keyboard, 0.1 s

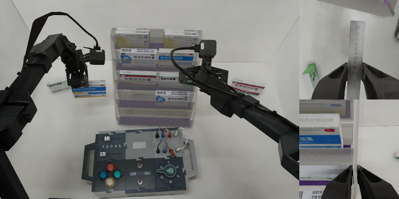R 169 635 467, 3 71 70, 100 -1 -4, 4. L -240 678 459, 15 99 -1, 13 -3 -99, 17. Camera 862, 0 87 50, 100 0 0

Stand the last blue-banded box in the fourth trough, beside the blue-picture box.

R> x4 L> d4 r9 s10 e1 x5
